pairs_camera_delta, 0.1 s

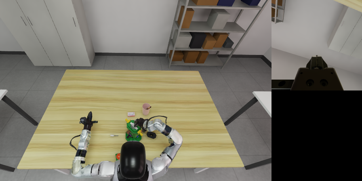R 1 220 946, -52 1 86, 73 -52 45, 13. L -333 165 965, 0 -82 57, -95 18 25, 0. Camera 1116, 3 -65 -76

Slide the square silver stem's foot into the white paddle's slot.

R: position x=-3 y=+4 z=-1 rotation rx=-0.5 ry=-0.1 rz=-0.3 grip=-13 | L: position x=+0 y=+0 z=+0 rotation rx=+0.0 ry=+0.1 rz=+0.0
